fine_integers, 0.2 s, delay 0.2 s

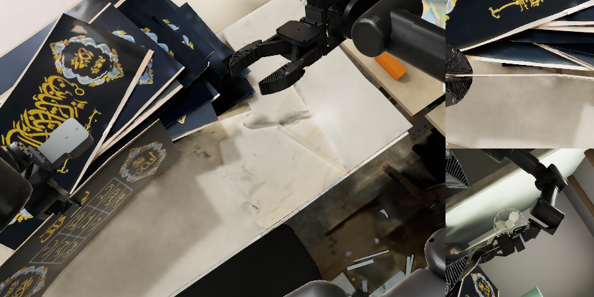R 407 -216 379, -8 99 13, 85 13 -51, 80. L 427 183 245, -8 -1 -100, -97 -23 8, 2. Camera 185 -15 1021, 21 -14 -97, -56 -83 0
40667,-21579,37879,-12688,-7824,-7735,7982,42674,18328,24526,24148,-19157,-814,235

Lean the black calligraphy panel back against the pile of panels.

40670,-21586,37879,-12676,-7818,-7730,8027,43257,18321,23483,24116,-19158,-841,0
